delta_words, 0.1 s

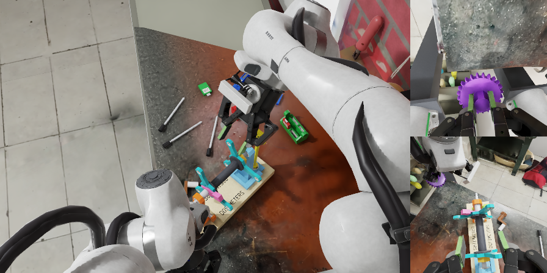R 61 924 537, -44 78 -45, -72 0 69, 53. L -10 1085 253, 24 90 -37, 92 -8 39, 23. Camera 1208, 0 86 51, 100 0 0

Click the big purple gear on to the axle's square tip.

R left 12 up 5 near 15 tipaway 1 tipright 1 open 1 L left 3 up 11 away 1 tipnear 2 cw 1 tipright 6 close 23
